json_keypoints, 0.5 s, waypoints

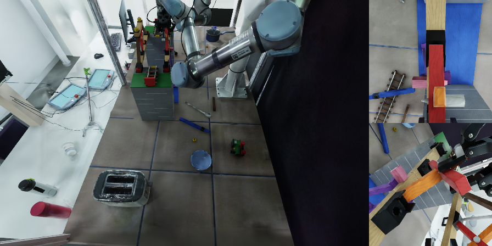R 612 -84 440, 31 81 -50, 46 33 82, 26. L 555 -7 462, 1 -27 -96, 100 7 -1, 34. Camera 384 1118 1019, 2 -57 -82, -100 -5 1
{"right": {"points": [574.4, -181.0, 499.8, 601.2, -91.4, 421.2, 622.3, -76.4, 458.7]}, "left": {"points": [554.1, 25.3, 577.6, 581.9, -4.7, 461.7, 528.5, -8.6, 462.2]}}

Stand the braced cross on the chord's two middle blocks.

{"right": {"points": [574.3, -181.0, 499.8, 601.2, -91.4, 421.3, 622.2, -76.4, 458.8]}, "left": {"points": [553.8, 24.2, 574.6, 564.5, -6.7, 458.7, 544.6, -8.2, 459.0]}}
